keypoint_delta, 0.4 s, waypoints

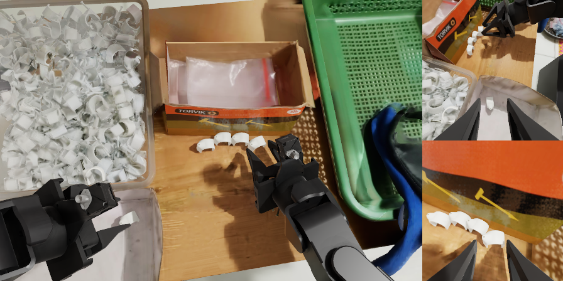R 147 686 199, -34 51 79, 92 0 39, 36. L -67 570 76, 66 69 30, 41 0 -91, 32. Camera 709, 9 95 30, 100 -9 0

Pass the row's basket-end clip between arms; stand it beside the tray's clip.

R502511507491493498498493504 L499500500503499496498500503
